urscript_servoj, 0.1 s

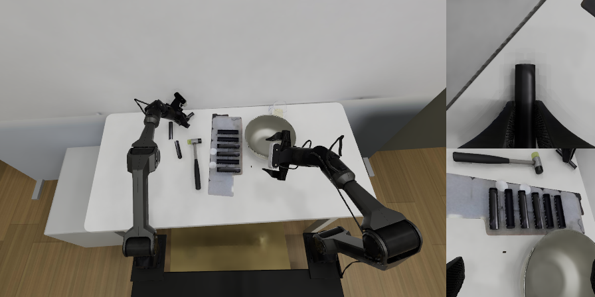R joints 17 72 -45 42 37 -99, 282 -123 220, 44 58 -69, 89 -15 43, 99. L joints 0 155 -133 -34 53 64, 602 205 15, 38 -44 -81, -76 -65 0, 18. Camera -131 38 1007, 49 -1 -87, -3 -100 -1
servoj([0.2981, 1.2614, -0.7939, 0.7344, 0.6463, -1.7353]) # right
rq_move(3) # right
servoj([0.0055, 2.7055, -2.3154, -0.6013, 0.9187, 1.1226]) # left
rq_move(210) # left

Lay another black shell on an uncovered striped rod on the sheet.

rq_move(0) # right
servoj([0.0226, 2.5729, -2.1807, -0.6088, 0.9482, 1.1862]) # left
rq_move(219) # left
